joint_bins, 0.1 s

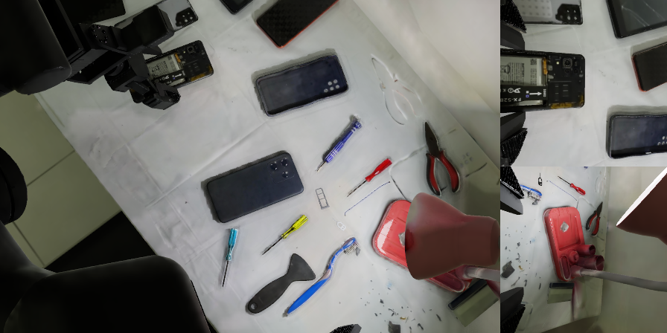R joints 57 -9 -3 -145 -6 26 4, 279 -219 127, 83 14 -54, 16 -99 -1, 82. L joints 36 40 21 -130 36 64 -9, 287 377 47, 44 -12 -89, -27 -96 -1, 73. Camera 203 24 1022, 9 12 -99, 79 -62 0

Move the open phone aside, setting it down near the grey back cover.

128 128 128 128 128 128 128 255 111 127 118 137 129 134 132 179
